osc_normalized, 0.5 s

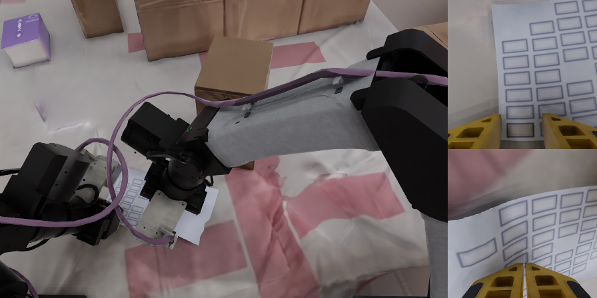R 193 110 18, 11 38 -92, 24 89 39, 1. L 177 216 13, 49 -19 -85, -36 -93 0, 31. Camera -89 -3 554, 60 1 -80, 1 -100 0

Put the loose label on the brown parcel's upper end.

[0.000, 0.000, 0.000, 0.000, 0.000, 0.000, 0.96, 0.002, -0.001, 0.001, -0.006, -0.001, -0.008, 0.57]
